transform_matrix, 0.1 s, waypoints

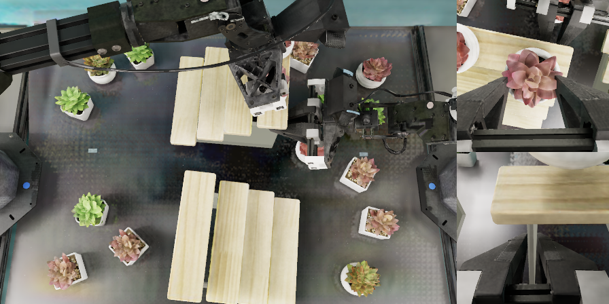R 97 -77 125, 7 92 -38, 100 -7 1, 7. L 121 -53 255, 6 -35 -94, -99 -15 -1, 43. Camera -166 21 811, 29 -2 -96, 1 -100 2
right matrix: 0.022 0.998 0.067 0.097 0.384 -0.070 0.921 -0.077 0.923 0.005 -0.385 0.125; gripper: 0.007
left matrix: 0.135 -0.989 0.060 0.121 -0.926 -0.148 -0.347 -0.053 0.352 -0.009 -0.936 0.255; gripper: 0.043

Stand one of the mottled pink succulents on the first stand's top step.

right matrix: 0.020 0.997 0.072 0.096 0.387 -0.074 0.919 -0.076 0.922 0.010 -0.387 0.125; gripper: 0.000
left matrix: 0.141 -0.988 0.062 0.120 -0.920 -0.154 -0.362 -0.062 0.367 -0.006 -0.930 0.256; gripper: 0.000
